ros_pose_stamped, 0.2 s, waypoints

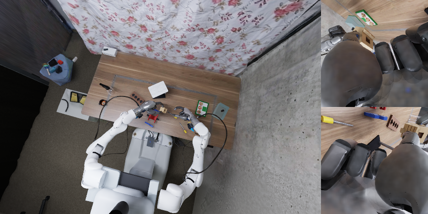R 507 -149 217, -20 89 -41, -81 9 59, 50, tips -32 -140 236, -29 -200 235, 0 -139 141, 17 -145 132, 34 -150 121. L 503 -42 222, -8 -79 -61, 100 -4 -7, 32, tips -42 148 234, -42 191 234, -8 139 139, 10 147 132, 30 150 125. Camera 310 -83 1305, 19 5 -98, 25 -97 0
right_pose: {position: {x: 0.5072, y: -0.1489, z: 0.2169}, orientation: {x: -0.436, y: 0.716, z: 0.516, w: 0.176}}
right_gripper: {position: 0.0501}
right_thumb: {thumb_x: -0.0316, thumb_y: -0.1397, thumb_z: 0.2364}
right_index: {index_x: -0.0290, index_y: -0.2002, index_z: 0.2352}
right_middle: {middle_x: -0.0003, middle_y: -0.1389, middle_z: 0.1414}
right_ring: {ring_x: 0.0174, ring_y: -0.1446, ring_z: 0.1316}
right_little: {little_x: 0.0340, little_y: -0.1498, little_z: 0.1212}
left_pose: {position: {x: 0.5026, y: -0.0419, z: 0.2217}, orientation: {x: 0.637, y: 0.631, z: -0.340, w: 0.283}}
left_gripper: {position: 0.0317}
left_thumb: {thumb_x: -0.0418, thumb_y: 0.1480, thumb_z: 0.2342}
left_index: {index_x: -0.0420, index_y: 0.1914, index_z: 0.2342}
left_middle: {middle_x: -0.0084, middle_y: 0.1391, middle_z: 0.1393}
left_ring: {ring_x: 0.0099, ring_y: 0.1467, ring_z: 0.1325}
left_little: {little_x: 0.0301, little_y: 0.1497, little_z: 0.1249}

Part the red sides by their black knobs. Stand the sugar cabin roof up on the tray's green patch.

right_pose: {position: {x: 0.5184, y: -0.1702, z: 0.2455}, orientation: {x: -0.431, y: 0.699, z: 0.530, w: 0.212}}
right_gripper: {position: 0.0529}
right_thumb: {thumb_x: -0.0313, thumb_y: -0.1406, thumb_z: 0.2363}
left_pose: {position: {x: 0.5116, y: -0.0548, z: 0.2322}, orientation: {x: 0.616, y: 0.621, z: -0.372, w: 0.312}}
left_gripper: {position: 0.0000}
left_thumb: {thumb_x: -0.0418, thumb_y: 0.1479, thumb_z: 0.2343}
left_middle: {middle_x: -0.0084, middle_y: 0.1391, middle_z: 0.1394}
